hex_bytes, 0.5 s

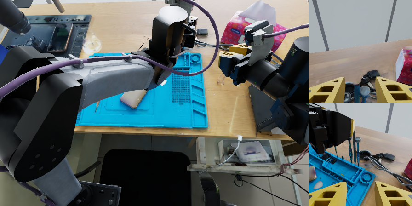R 170 369 307, -45 28 85, 88 1 47, 26. L 62 362 434, 32 19 93, 95 -2 -33, 29. Camera 552, -6 91 41, 100 7 0

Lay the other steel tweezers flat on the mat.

800800800800800800B9F7F880389E7FA7F680CAF6
